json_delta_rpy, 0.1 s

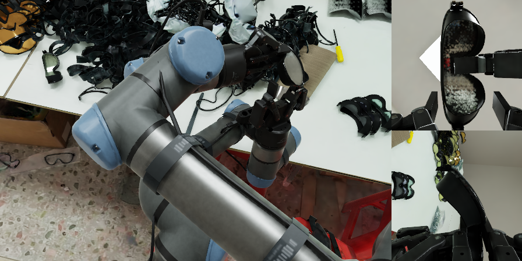R 549 -179 470, 49 -83 -25, 21 -17 96, 19. L 509 -195 439, 32 -1 95, -54 82 19, 65. Camera 74 -30 997, 48 2 -88, 6 -100 1

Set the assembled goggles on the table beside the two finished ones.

{"right": {"position": {"x": 2.7, "y": -4.5, "z": 8.0}, "rotation": {"roll": 0.4, "pitch": 0.2, "yaw": 0.0}, "grip": 0.00}, "left": {"position": {"x": -1.3, "y": 0.0, "z": -3.1}, "grip": 0.73}}
